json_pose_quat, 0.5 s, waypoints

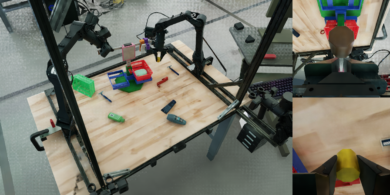R 198 -255 77, -22 21 -95, -34 -93 -12, 23. L 197 76 290, -11 -68 -72, 98 -18 2, 6. Camera -791 462 1036, 57 -36 -74, -53 -85 0
{"right": {"position": [0.198, -0.255, 0.077], "rotation": [0.084, -0.974, 0.166, 0.126], "gripper": 0.023}, "left": {"position": [0.197, 0.076, 0.290], "rotation": [0.244, 0.716, 0.592, -0.280], "gripper": 0.006}}

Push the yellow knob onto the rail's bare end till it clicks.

{"right": {"position": [0.184, -0.244, 0.132], "rotation": [0.267, -0.951, 0.113, 0.104], "gripper": 0.000}, "left": {"rotation": [0.247, 0.715, 0.590, -0.281], "gripper": 0.000}}
